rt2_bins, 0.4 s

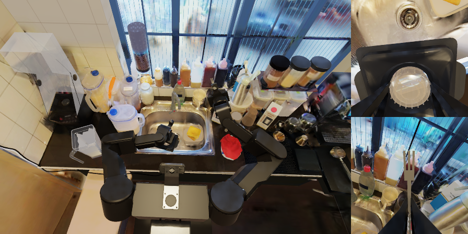R 570 -207 593, 96 10 -25, 18 -92 36, 4. L 414 57 269, 14 -4 -99, -35 -94 -1, 54. Camera -115 -19 1381, 54 2 -84, 4 -100 0

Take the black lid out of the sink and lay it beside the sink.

0 158 154 141 134 97 113 255 95 100 126 127 129 103 222
